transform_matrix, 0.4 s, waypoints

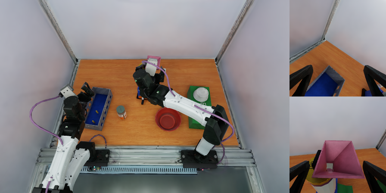R 381 -34 340, 97 -14 -20, -15 -99 0, 92. L 281 340 286, 95 26 -20, 32 -83 46, 92. Camera -160 -12 966, 51 2 -86, 1 -100 -1
right matrix: 0.201 -0.147 0.968 0.381 -0.033 -0.989 -0.143 -0.034 0.979 -0.003 -0.204 0.340; gripper: 0.092
left matrix: 0.045 0.322 0.946 0.281 0.494 -0.830 0.260 0.340 0.869 0.455 -0.196 0.286; gripper: 0.092

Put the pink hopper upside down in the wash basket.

right matrix: 0.198 -0.151 0.969 0.381 -0.036 -0.988 -0.147 -0.036 0.980 -0.005 -0.201 0.341; gripper: 0.086
left matrix: 0.044 0.322 0.946 0.281 0.494 -0.830 0.260 0.340 0.869 0.455 -0.196 0.287
